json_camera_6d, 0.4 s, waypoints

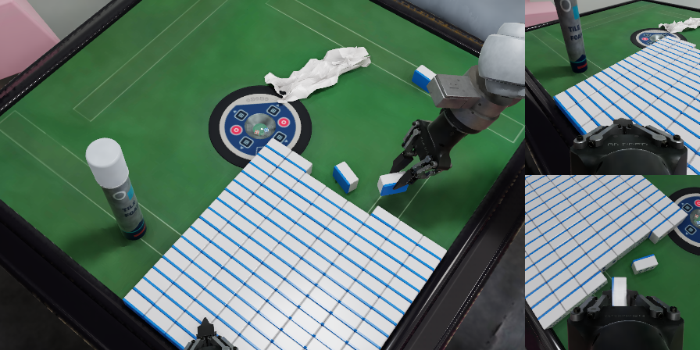R 222 9 1054, -41 54 73, -22 -84 50, 22. L -88 226 966, -13 -36 92, 99 -14 9, 0. Camera 987, 0 -51 -86
{"right": {"position": [0.222, 0.009, 1.054], "rotation": [-0.884, -0.043, -0.465, -0.221, -0.838, 0.498], "gripper": 0.022}, "left": {"position": [-0.088, 0.226, 0.966], "rotation": [-0.097, -0.921, -0.376, 0.986, -0.140, 0.088], "gripper": 0.000}}

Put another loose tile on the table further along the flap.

{"right": {"position": [0.240, -0.004, 1.061], "rotation": [-0.898, -0.114, -0.425, -0.130, -0.853, 0.505], "gripper": 0.010}, "left": {"position": [-0.088, 0.226, 0.966], "rotation": [-0.097, -0.921, -0.376, 0.986, -0.139, 0.088], "gripper": 0.000}}
